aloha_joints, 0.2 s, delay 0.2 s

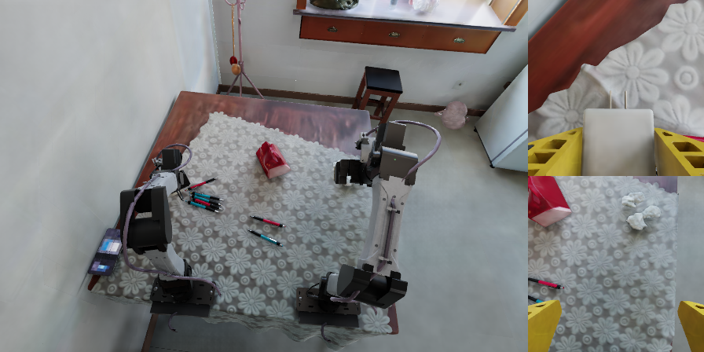R joints -12 76 98 -83 -5 -11, 277 -274 322, 49 -1 -87, 0 -100 1, 94. L joints 11 95 52 -17 -13 -21, 370 343 68, 44 32 -84, 59 -81 0, 49. Camera -190 -15 968, 57 1 -82, 6 -100 3
[0.197, 1.657, 0.915, -0.296, -0.223, -0.366, 0.52, -0.214, 1.331, 1.709, -1.443, -0.085, -0.189, 1.00]

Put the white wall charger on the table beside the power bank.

[0.370, 1.539, 0.830, -0.280, -0.132, -0.227, 0.07, -0.214, 1.331, 1.709, -1.443, -0.085, -0.189, 1.00]
